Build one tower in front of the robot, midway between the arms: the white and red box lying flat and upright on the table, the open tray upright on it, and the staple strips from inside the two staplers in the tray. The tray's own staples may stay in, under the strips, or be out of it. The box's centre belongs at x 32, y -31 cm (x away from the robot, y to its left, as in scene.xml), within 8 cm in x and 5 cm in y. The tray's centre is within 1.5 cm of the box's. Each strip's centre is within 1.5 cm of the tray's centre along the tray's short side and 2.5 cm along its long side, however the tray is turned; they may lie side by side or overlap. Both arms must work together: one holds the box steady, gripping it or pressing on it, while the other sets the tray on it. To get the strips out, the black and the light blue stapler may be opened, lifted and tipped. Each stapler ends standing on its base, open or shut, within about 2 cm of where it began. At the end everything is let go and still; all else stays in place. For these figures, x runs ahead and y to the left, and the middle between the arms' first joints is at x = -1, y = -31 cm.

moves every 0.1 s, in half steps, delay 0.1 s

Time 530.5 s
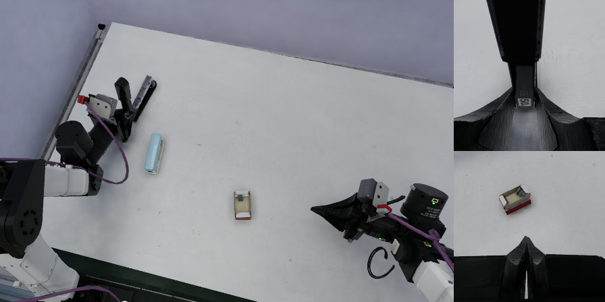C569 R550663277410517539542516590000 L433682347536520591593503463023

L497502497
L499502496
L497502497
L497504497
L497502497
L497502497
L497502497
L497502497
L497504497
L497502497
L499502496
L499502496
L499504496
L497502497
L497502497
L499504496
L499504496
L497502497
L497502497
L497502497
L499504496
L499502496
L497504497
L501470494498500502490
L502436491497502505490
L523412462492514528490
L542394440492528551490
L561392424493544571490
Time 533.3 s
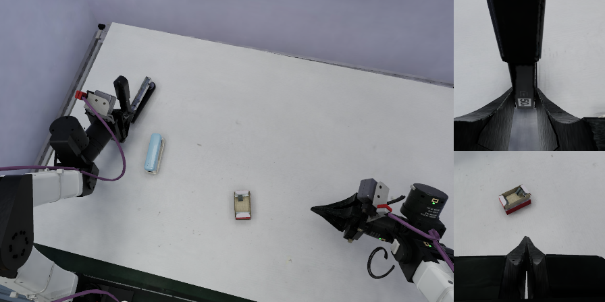C569 R550663277410517539542516590000 L434673343537528588591509459023

L572410417491554582490
L570440416486558589490
L561464413483558594490
L560476416484560596490
